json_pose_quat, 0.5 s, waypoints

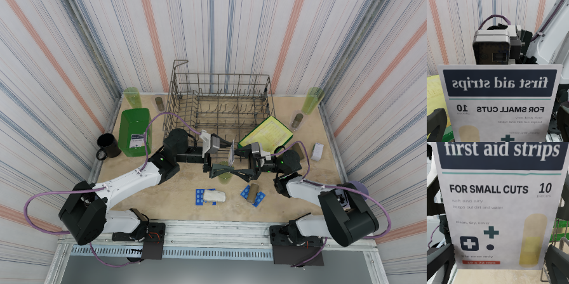R 198 -49 252, 0 99 11, 100 1 -2, 74. L 197 -36 292, 1 -100 -8, -100 -1 5, 90. Camera -165 10 952, 54 1 -84, 2 -100 0
{"right": {"position": [0.198, -0.049, 0.252], "rotation": [0.532, -0.477, -0.468, -0.520], "gripper": 0.074}, "left": {"position": [0.197, -0.036, 0.292], "rotation": [0.488, 0.534, -0.506, 0.470], "gripper": 0.090}}

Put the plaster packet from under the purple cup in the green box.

{"right": {"rotation": [0.532, -0.477, -0.468, -0.519], "gripper": 0.069}, "left": {"position": [0.198, -0.039, 0.308], "rotation": [0.491, 0.516, -0.508, 0.485], "gripper": 0.089}}
